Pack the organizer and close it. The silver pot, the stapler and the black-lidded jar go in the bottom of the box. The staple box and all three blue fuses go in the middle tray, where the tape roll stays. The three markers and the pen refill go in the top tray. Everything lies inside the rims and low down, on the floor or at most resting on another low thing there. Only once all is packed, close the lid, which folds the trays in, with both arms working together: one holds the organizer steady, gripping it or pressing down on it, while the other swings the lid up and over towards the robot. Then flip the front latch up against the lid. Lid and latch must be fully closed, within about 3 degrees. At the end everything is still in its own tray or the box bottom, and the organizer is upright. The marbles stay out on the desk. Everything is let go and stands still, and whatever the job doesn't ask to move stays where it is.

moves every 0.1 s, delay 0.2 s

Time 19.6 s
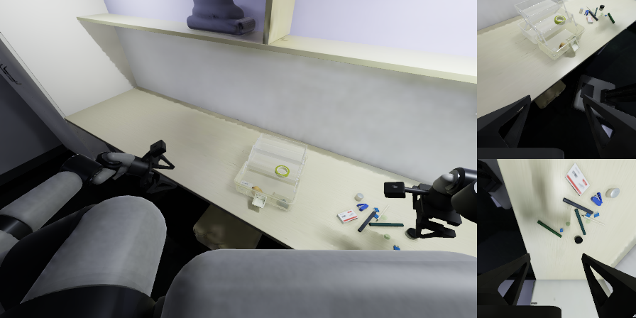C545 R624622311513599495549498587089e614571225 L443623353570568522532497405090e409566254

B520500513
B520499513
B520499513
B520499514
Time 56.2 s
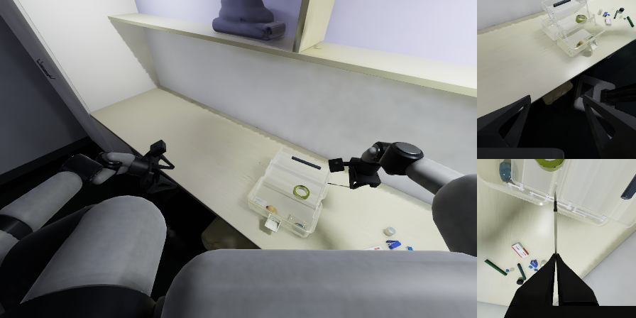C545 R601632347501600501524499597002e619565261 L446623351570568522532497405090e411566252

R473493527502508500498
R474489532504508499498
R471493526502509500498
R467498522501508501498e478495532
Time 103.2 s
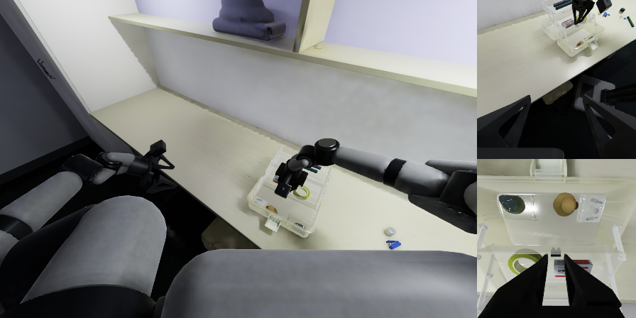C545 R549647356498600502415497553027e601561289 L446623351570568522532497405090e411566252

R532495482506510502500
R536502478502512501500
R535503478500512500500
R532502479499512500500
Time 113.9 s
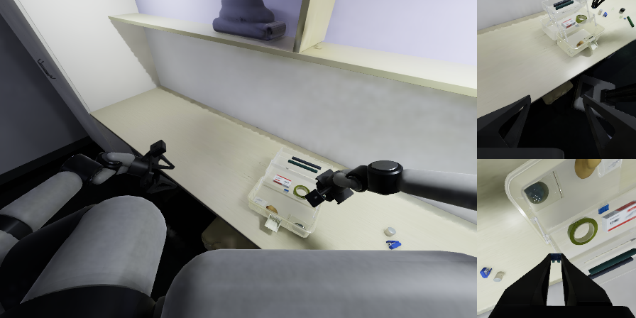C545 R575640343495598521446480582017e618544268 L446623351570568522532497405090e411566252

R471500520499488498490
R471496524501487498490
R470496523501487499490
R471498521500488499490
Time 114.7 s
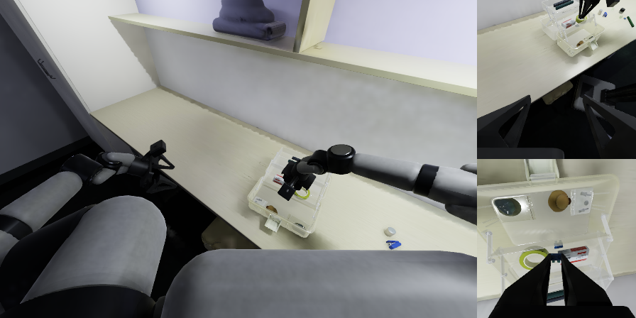C545 R550642354491598515421484559017e607557283 L446623351570568522532497405090e411566252

R494506509493496495490
R495506508493497495490
R496501507497498497490
R499502504497499497490
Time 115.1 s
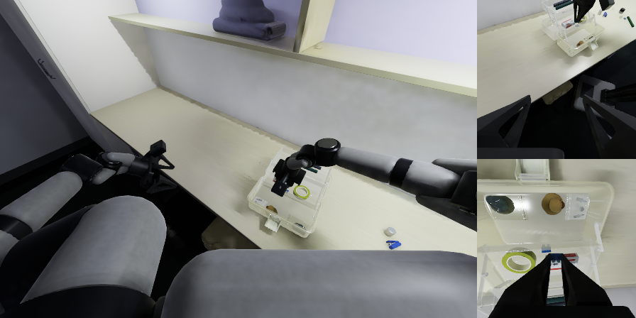C545 R545644357494600508416491553017e601560289 L446623351570568522532497405090e411566252

R503505502495500496490
R504506502494501496490
R501502503497501498490
R501502504
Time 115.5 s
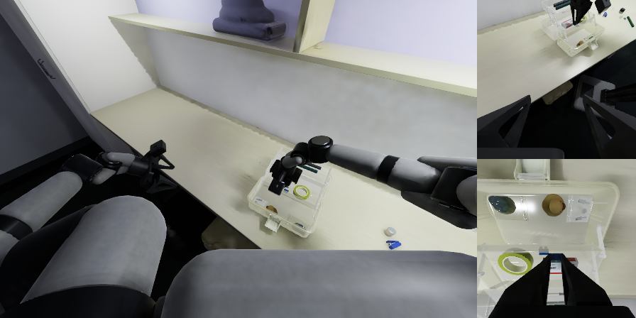C545 R544647358499600500415499552017e597562292 L446623351570568522532497405090e411566252

R503504503
R504505503
R504502503500500499514
R503500503500500500510
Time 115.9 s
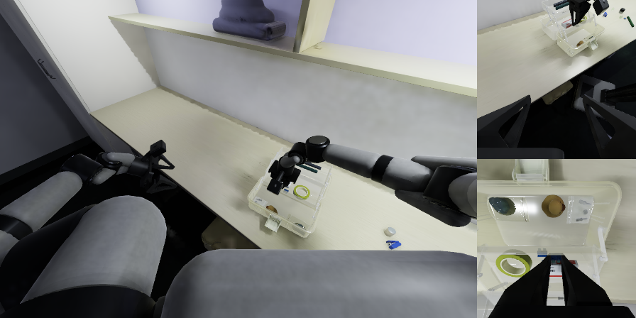C545 R544647358499600499415500553017e595562293 L446623351570568522532497405090e411566252

R503500502500500500508
R503500502
R503500502
R502500502
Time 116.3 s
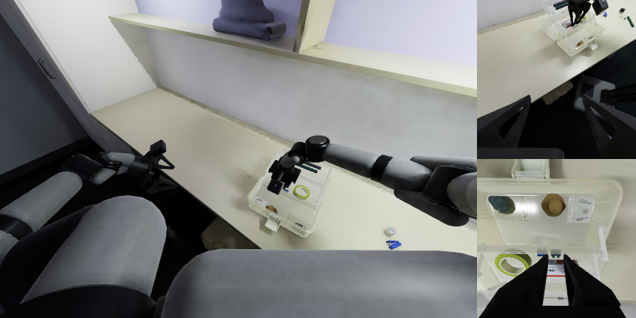C545 R544648359500600499415500552026e595562293 L446623351570568522532497405090e411566252

hold
hold
hold
hold
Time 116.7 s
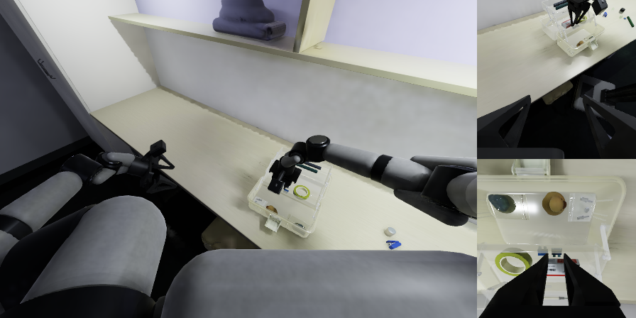C545 R544648359500600499415500553026e596562293 L446623351570568522532497405090e411566252

R501494500
R501488499
R509482495
R518478491500501499500
R530485489501503498500
R534495485500503499500
R535500482499503500500
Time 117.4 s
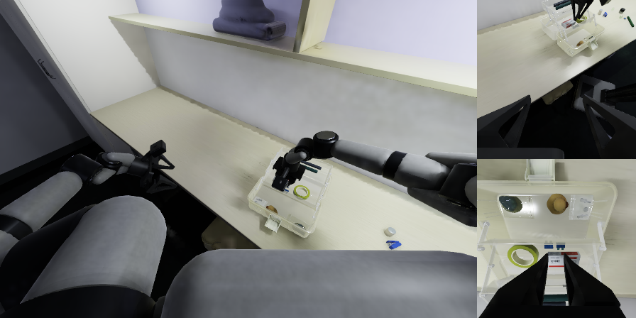C545 R548641358499600501415498553026e600558291 L446623351570568522532497405090e411566252

R534502480499503500500
R531500480499503500513
R531500480499503500513
R531500481500503500508
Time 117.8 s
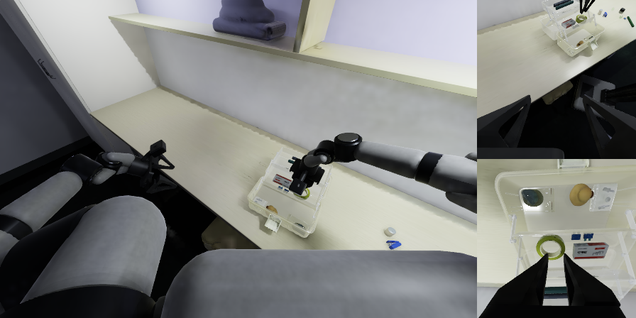C545 R562640352500600501418499557029e608552284 L446623351570568522532497405090e411566252

R531500481
R531500480499502500500
R531500481499503500500
R530501480499503501500
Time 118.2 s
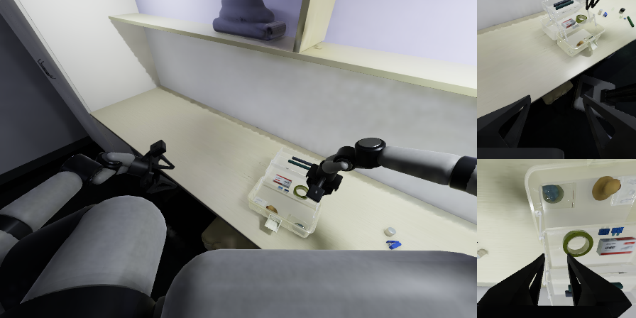C545 R575640346500600502420499560038e614547277 L446623351570568522532497405090e411566252

R530501480499503501500
R530502479499504500500
R530502480499504500500
R529503481499504501500
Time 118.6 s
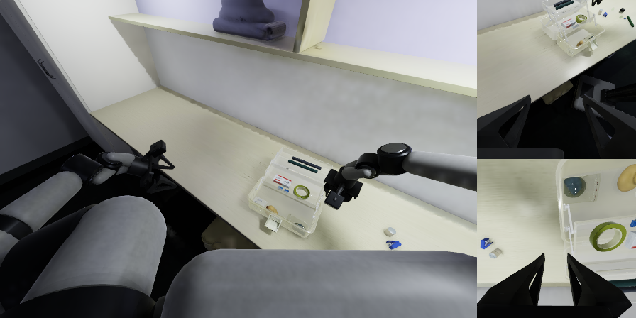C545 R588641340501600502423499564038e617541271 L446623351570568522532497405090e411566252

R530503481499505501500
R533505480499506500500
R534506479499506500500
R533506480499506500500
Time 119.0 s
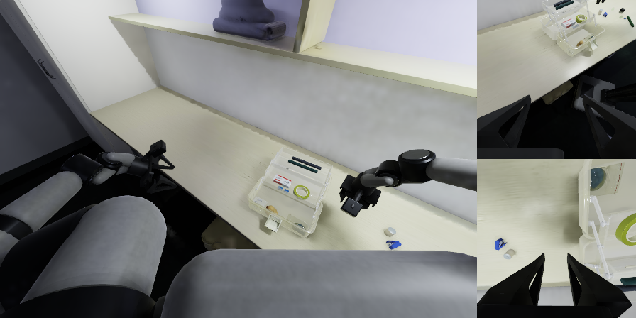C545 R599641334500600502426499568038e620537266 L446623351570568522532497405090e411566252

R533506480499506500500
R533506481499506500500
R533506480499506500500
R532506481499507500500
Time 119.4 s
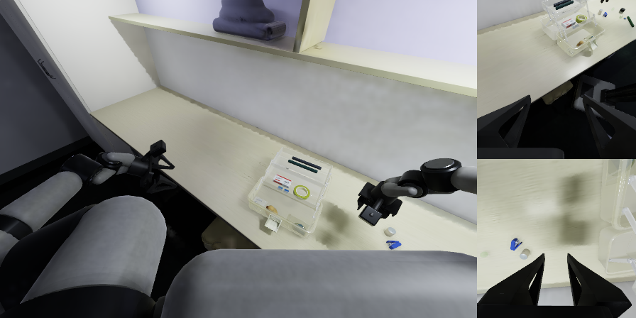C545 R612644327500600502432499573038e621535263 L446623351570568522532497405090e411566252

R532505482499507500500
R532506482499506500500
R532506481500506500500
R532504483500506500500
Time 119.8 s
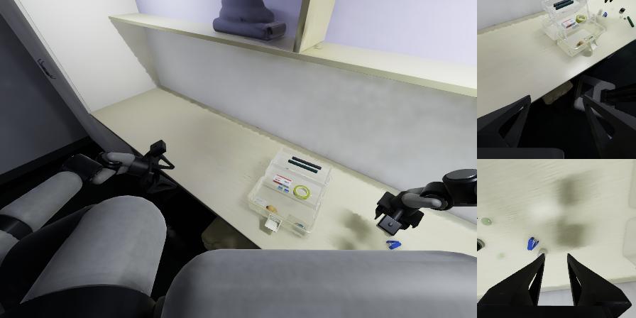C545 R625647319500600500438500578038e621534261 L446623351570568522532497405090e411566252

R533504483499506500500
R533504484500506500500
R532505483500506500500
R531506482500506500500
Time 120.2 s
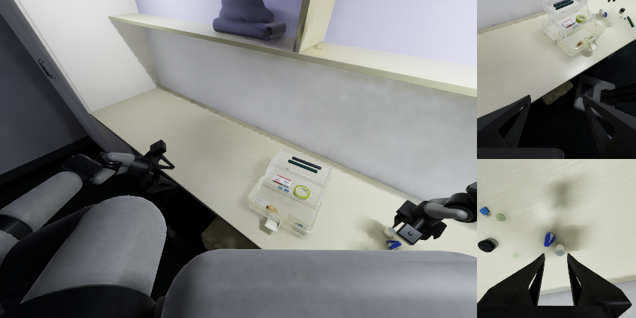C545 R637649313499600500444500583038e622535260 L446623351570568522532497405090e411566252

R532505483500506499500
R531505483500506500500
R531505483499506500500
R530507484499505500500
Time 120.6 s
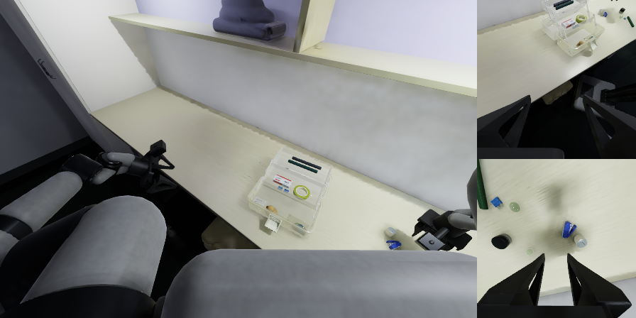C545 R652651306500600500453500588038e622538260 L446623351570568522532497405090e411566252

R525508485500504500500
R514506490500503500500
R510507491500503501500
R511508495
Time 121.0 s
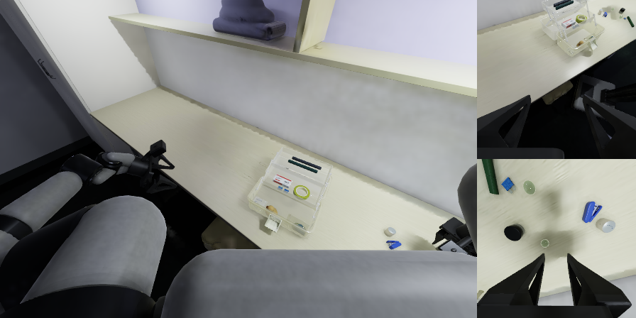C545 R663653300501600500458501591038e622543261 L446623351570568522532497405090e411566252

R512508492500502500500
R507509492499502501500
R502508498
R500508500
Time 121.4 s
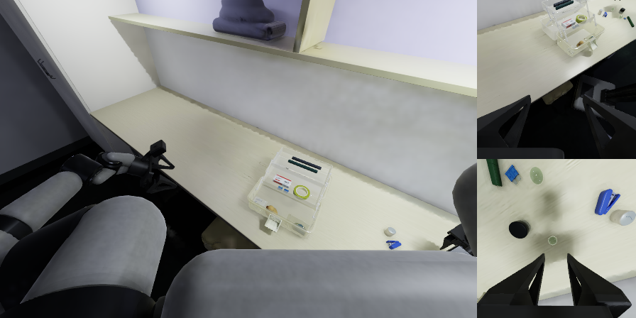C545 R668656297500600500461500592038e622548262 L446623351570568522532497405090e411566252

R497509500
R498509500
R499508500
R498507500
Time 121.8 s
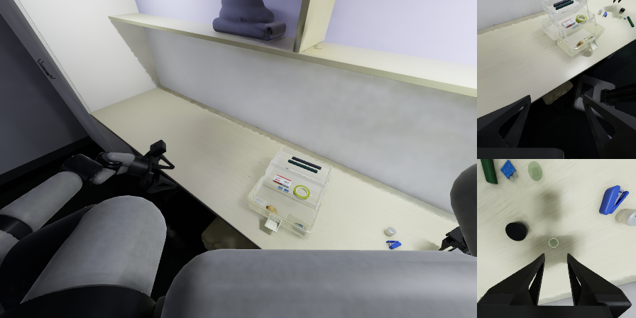C545 R668658297500600500461500592038e621552263 L446623351570568522532497405090e411566252

R498504500
hold
hold
hold
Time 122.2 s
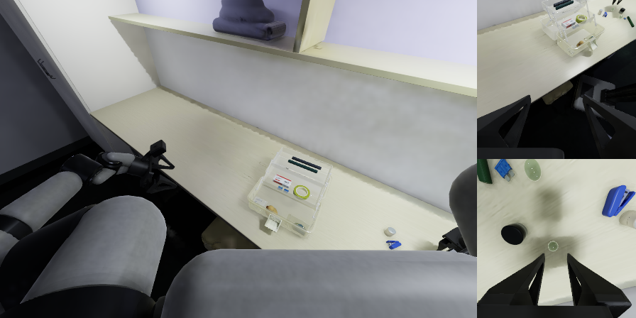C545 R668661297500600500461500592038e621554263 L446623351570568522532497405090e411566252

R500503497502500496500
R499507495503500492500
R497512495502500493500
R501512501503500495500
R501508502502500498500
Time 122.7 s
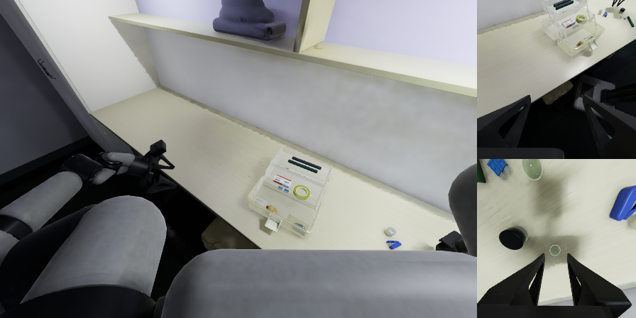C545 R667665295507600502461501592038e621552261 L446623351570568522532497405090e411566252

R498509500
R499510501
R500508499
R498506499
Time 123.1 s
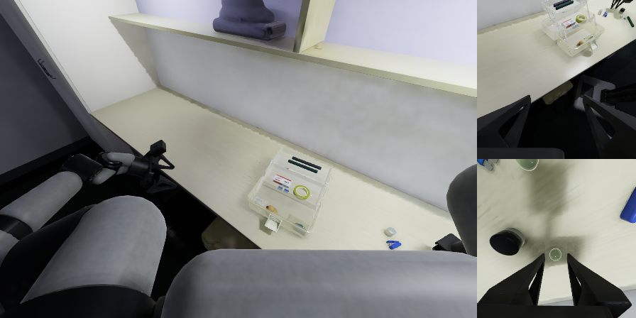C545 R668667296510599504461500592038e621554261 L446623351570568522532497405090e411566252

R498502501500500500472
R499500501501500500472
R499499500500500500484
R499500501500500500492
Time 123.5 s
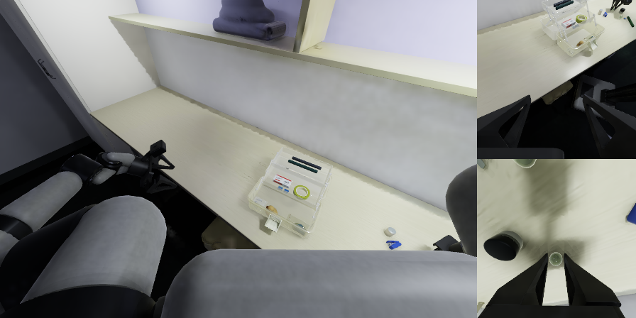C545 R668669296509599504461500592023e620556262 L446623351570568522532497405090e411566252

R499500502500500500492
R499500501500500500492
R500492500
R500485502
R502488499
R506492502
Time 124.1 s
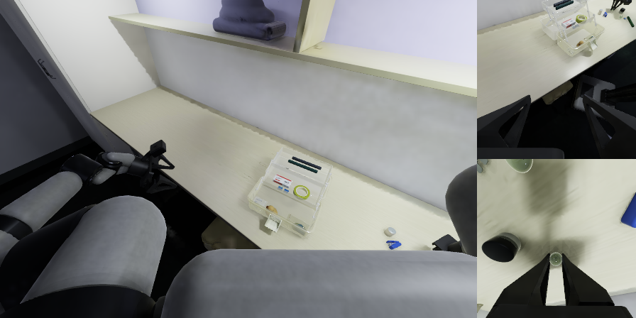C545 R667669296508600504461499592020e621555261 L446623351570568522532497405090e411566252

R501498501
hold
hold
hold
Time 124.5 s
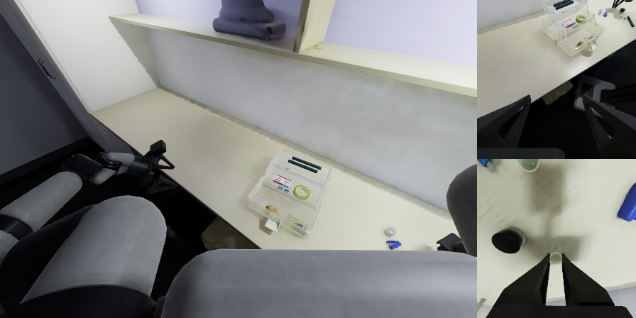C545 R668666296509599505461499592020e621552261 L446623351570568522532497405090e411566252

hold
R489499500
R479499501
R475498502
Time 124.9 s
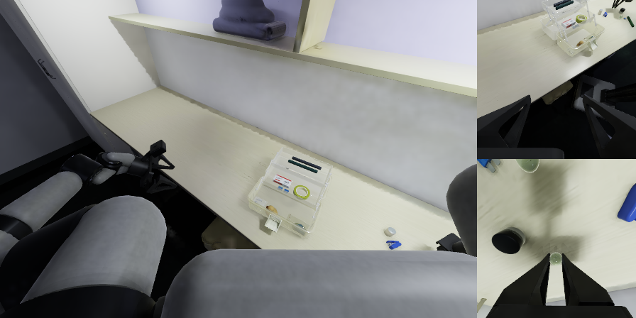C545 R667666296509599504462500592020e621552261 L446623351570568522532497405090e411566252

R484495502
R489494501
R491496500
R493500501
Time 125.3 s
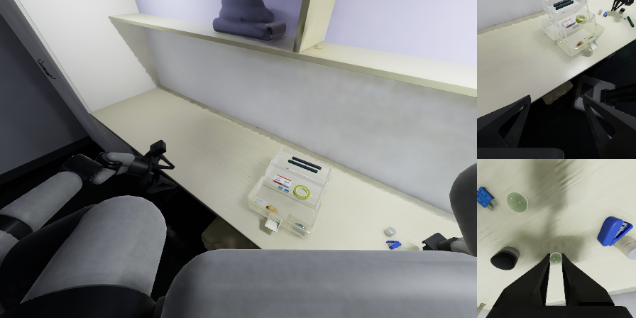C545 R657667297508600504461499592020e622547259 L446623351570568522532497405090e411566252

R495503500
R496504500
R494505499
R495504499
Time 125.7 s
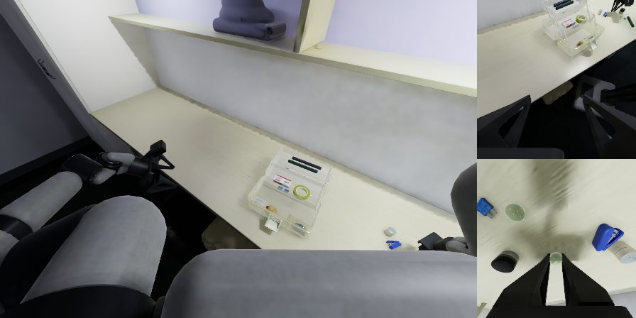C545 R655667297510599504461500592020e622545259 L446623351570568522532497405090e411566252

R496505499
R499507500
R500505500
R501503496500500500514
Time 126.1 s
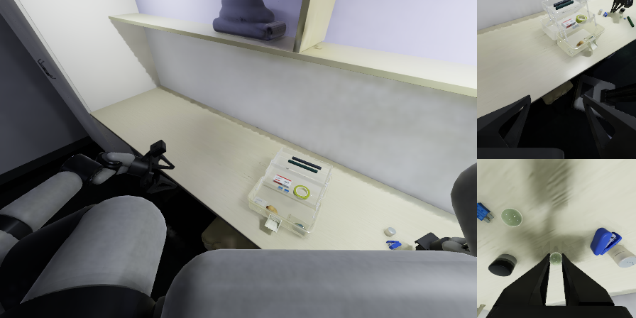C545 R653668297509600505461499592020e622546259 L446623351570568522532497405090e411566252

R503500498500500499514
R503500498500500499510
R503500499
R502500499
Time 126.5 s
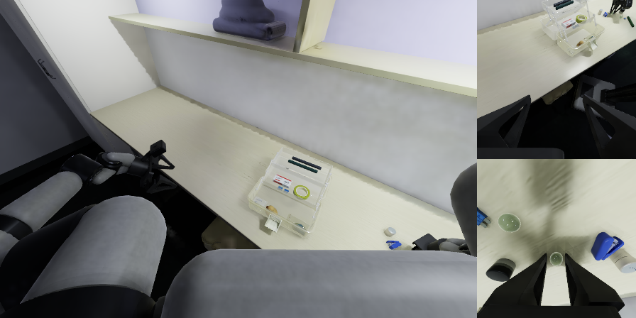C545 R653669297509600504462499592031e622547259 L446623351570568522532497405090e411566252

R501500498
hold
hold
hold
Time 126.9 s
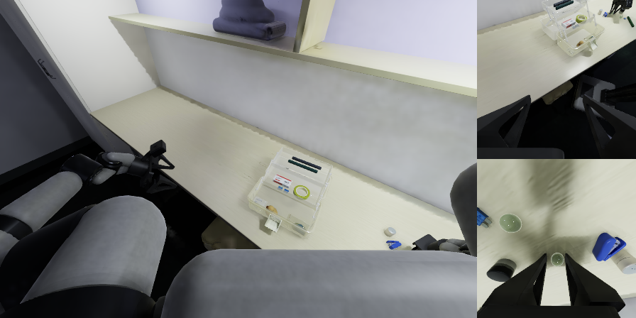C545 R653669297509599504461500592031e622547259 L446623351570568522532497405090e411566252

hold
R501494499500500500524
R501488499500500500524
R501476502500500500514
R499469503
R504468497503497497500
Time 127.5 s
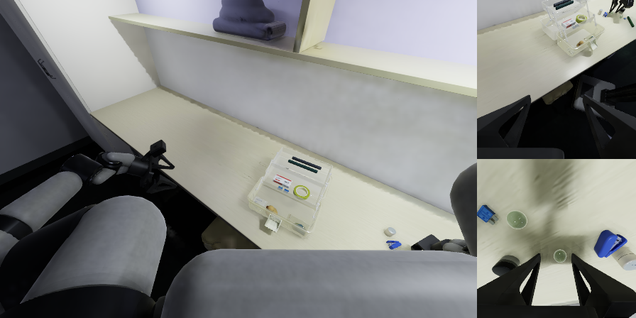C545 R653667296509599504461500592054e622544258 L446623351570568522532497405090e411566252

R509471487505495494500
R511482475506492491500
R512491471506490489500
R511496470506489489500
